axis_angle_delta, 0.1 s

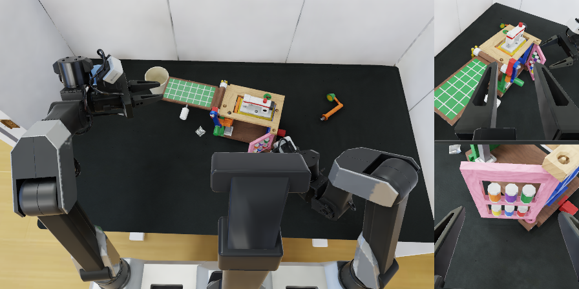R 312 -100 112, 75 45 -49, 52 -86 0, 94. L 387 199 313, 29 -94 -18, -93 -32 17, 37. Camera -30 40 968, 39 1 -92, 1 -100 -1

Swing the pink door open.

right position: -0.7 -0.3 0.3; rotation: 0.72 0.51 -0.47 0.4; gripper: 9.5
left position: 0.0 0.0 0.0; gripper: 3.8
